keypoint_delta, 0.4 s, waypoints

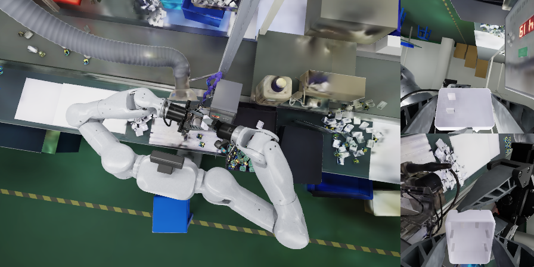R 25 660 110, -70 57 42, -48 -82 32, 37. L 16 663 112, 93 21 -31, 27 21 94, 53. Camera 1142, 0 100 10, 100 0 0

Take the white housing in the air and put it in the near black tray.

R504499499494490503508514496 L495499501502502511497498491
